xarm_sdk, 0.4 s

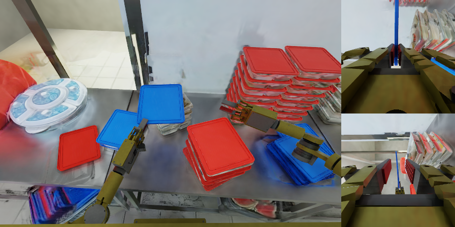R 568 -247 280, 50 86 0, -1 0 -100, 31. L 476 104 273, 94 -33 7, 7 -2 -100, 7. Base. Head 0 49. Camera 64 0 810, 65 -1 -76, -1 -100 0
right.set_servo_cartesian([568.0, -246.7, 280.1, -90.2, 0.3, -30.3])
right.set_gripper_position(317)
left.set_servo_cartesian([475.6, 104.0, 272.9, -85.9, 0.1, -109.6])
left.set_gripper_position(71)
base.move(0.0, 0.0, 0.0)
head.move(0.0, 49.3)

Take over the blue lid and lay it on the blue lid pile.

right.set_servo_cartesian([568.0, -246.7, 280.0, -90.2, 0.2, -30.3])
right.set_gripper_position(331)
left.set_servo_cartesian([492.1, 14.6, 277.7, -89.4, -0.5, -117.6])
left.set_gripper_position(0)
head.move(0.0, 49.2)
